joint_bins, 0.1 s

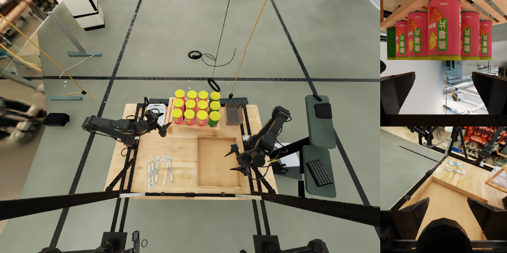R joints 55 50 39 -31 31 13, -166 -236 195, -22 79 -57, 91 38 18, 79. L joints -8 57 53 -25 -45 -21, 79 157 303, 61 -72 -34, 76 65 0, 79. Camera -287 -8 1014, 40 2 -91, 1 -100 -1

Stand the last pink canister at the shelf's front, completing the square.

128 128 128 128 128 128 255 128 128 128 128 128 128 255
